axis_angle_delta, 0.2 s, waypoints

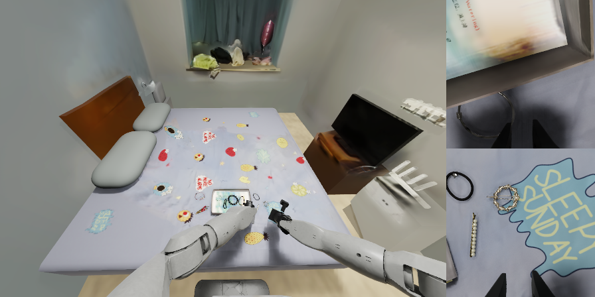R 484 -271 125, 57 -6 -82, -40 -89 -22, 19. L 473 -96 43, 7 -5 -100, -30 -95 3, 16. Base. Camera 155 62 1042, 71 0 -70, 0 -100 0

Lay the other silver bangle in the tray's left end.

right position: 0.0 0.0 0.0; gripper: 2.0
left position: -0.2 0.5 -0.9; rotation: 0.83 -0.24 -0.50 0.3; gripper: 1.6
base: 0.0 0.0 0.0
